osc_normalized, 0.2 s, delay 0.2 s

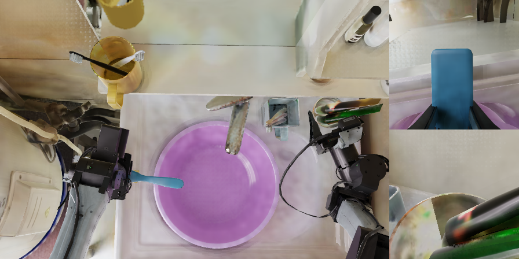R 517 -305 96, 94 32 -13, 33 -94 5, 72. L 361 182 82, 8 -1 -100, 99 -12 8, 25. Camera 290 -2 1139, 17 1 -99, 1 -100 -1

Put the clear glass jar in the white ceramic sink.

[0.000, 0.003, -0.010, -0.001, -0.004, 0.012, -0.33, 0.000, 0.000, 0.000, 0.000, 0.000, 0.000, 1.00]
